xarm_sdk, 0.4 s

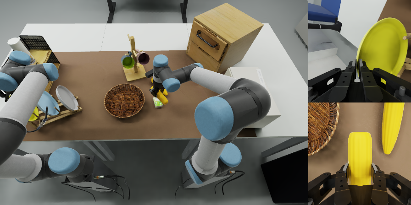R 423 -77 124, -1 0 -100, 57 -82 0, 39. L 313 728 261, -28 60 -75, 32 -68 -66, 4. Camera -193 -9 1022, 52 -3 -85, -4 -100 1
right.set_servo_cartesian([422.7, -76.8, 124.1, -179.9, 0.3, 34.5])
right.set_gripper_position(389)
left.set_servo_cartesian([312.6, 727.6, 260.8, -138.8, 0.1, 25.0])
left.set_gripper_position(45)

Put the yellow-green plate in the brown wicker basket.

right.set_gripper_position(3)
left.set_servo_cartesian([308.1, 736.7, 292.6, -138.9, 0.0, 25.1])
left.set_gripper_position(5)
